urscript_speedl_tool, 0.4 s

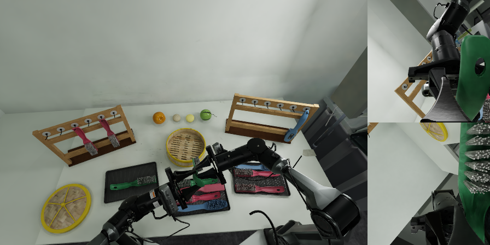R 37 629 268, -92 33 -23, 39 65 -65, 25. L 26 596 229, 92 -15 38, 37 66 -65, 45. Camera 926, -2 79 62, 100 2 0

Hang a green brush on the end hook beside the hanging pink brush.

speedl(in_tool([0.000, 0.000, 0.000, 0.00, 0.00, 0.00]), a=5) # right
rq_move(224) # right
speedl(in_tool([0.005, 0.004, -0.001, -0.02, 0.04, 0.00]), a=5) # left
rq_move(225) # left
